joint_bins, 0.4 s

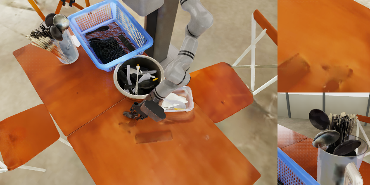R joints -24 65 -94 -115 -60 -35 112, 324 -243 214, 66 56 -50, 65 -76 1, 31. L joints -26 -71 105 36 78 58 197, 438 458 65, 45 -22 -87, 20 -92 34, 38. Camera 629 697 916, -30 -33 -89, -75 66 0

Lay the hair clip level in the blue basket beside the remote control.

128 128 128 128 128 128 128 125 129 128 129 131 129 126 127 0
